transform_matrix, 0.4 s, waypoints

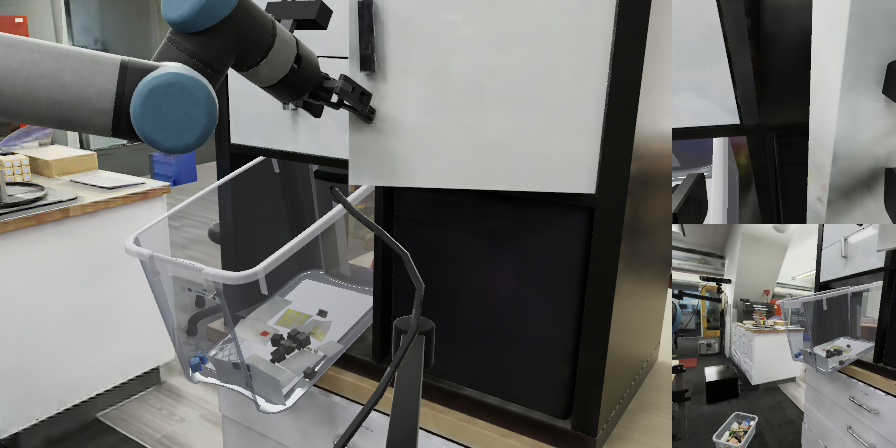R 648 -191 453, 86 -5 -50, -6 -100 0, 85. Camera -113 -741 570, 77 57 -28, 59 -80 0
matrix: 0.501 -0.059 0.863 0.648 -0.027 -0.998 -0.052 -0.191 0.865 0.003 -0.502 0.453; gripper: 0.085

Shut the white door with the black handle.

matrix: 0.498 0.003 0.867 0.684 -0.002 -1.000 0.004 -0.173 0.867 -0.004 -0.498 0.453
